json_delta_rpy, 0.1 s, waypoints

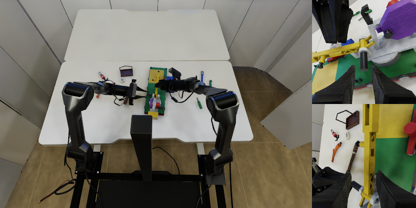R 406 -35 120, 36 70 -61, 13 -69 -71, 36. L 366 52 94, 19 -87 -46, -86 9 -51, 24. Camera -198 -17 968, 50 0 -87, 3 -100 2

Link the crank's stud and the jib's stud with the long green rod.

{"right": {"position": {"x": -0.6, "y": -7.7, "z": -3.6}, "rotation": {"roll": -1.0, "pitch": -0.1, "yaw": -1.0}}, "left": {"position": {"x": -3.7, "y": 4.6, "z": 4.7}, "rotation": {"roll": -0.4, "pitch": 0.4, "yaw": 0.0}, "grip": 0.23}}
